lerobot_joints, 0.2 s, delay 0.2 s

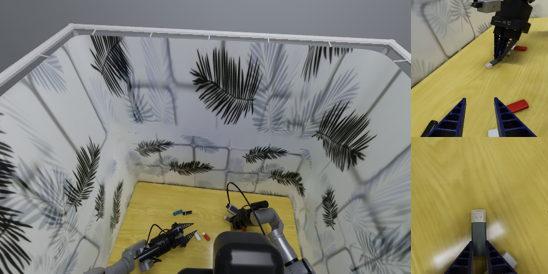R joints -33 -22 20 -78 -50 66 -134, 446 -80 14, 27 52 -81, 89 -46 0, 17. L joints -14 61 -52 -91 12 -30 75, 364 129 98, 54 -81 -21, -84 -50 -22, 36. Camera -49 74 1251, 68 1 -73, 3 -100 2
{"right_j1.pos": -32.8, "right_j2.pos": -22.3, "right_j3.pos": 19.7, "right_j4.pos": -77.9, "right_j5.pos": -49.8, "right_j6.pos": 66.0, "right_j7.pos": -133.7, "right_grip.pos": 16, "left_j1.pos": -14.2, "left_j2.pos": 60.6, "left_j3.pos": -52.0, "left_j4.pos": -91.1, "left_j5.pos": 12.0, "left_j6.pos": -29.7, "left_j7.pos": 74.5, "left_grip.pos": 35}

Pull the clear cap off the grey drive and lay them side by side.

{"right_j1.pos": -35.3, "right_j2.pos": -23.5, "right_j3.pos": 21.2, "right_j4.pos": -84.5, "right_j5.pos": -48.5, "right_j6.pos": 73.2, "right_j7.pos": -130.3, "right_grip.pos": 0, "left_j1.pos": -26.4, "left_j2.pos": 60.9, "left_j3.pos": -60.3, "left_j4.pos": -85.2, "left_j5.pos": 5.7, "left_j6.pos": -32.6, "left_j7.pos": 67.5, "left_grip.pos": 35}
